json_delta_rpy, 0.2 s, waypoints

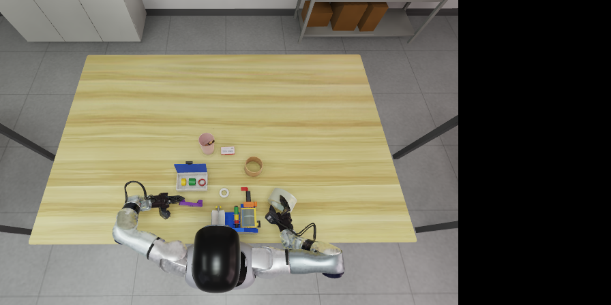R 214 -222 135, 90 16 -40, -42 44 -79, 65. L 238 178 89, 22 -84 -49, -1 -51 86, 12. Camera 14 -26 1101, 40 0 -92, 0 -100 0

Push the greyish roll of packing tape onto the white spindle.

{"right": {"position": {"x": 8.7, "y": -12.4, "z": 7.0}, "rotation": {"roll": 9.1, "pitch": 8.7, "yaw": 3.1}, "grip": 0.86}, "left": {"rotation": {"roll": 0.0, "pitch": 0.0, "yaw": 0.1}, "grip": 0.06}}
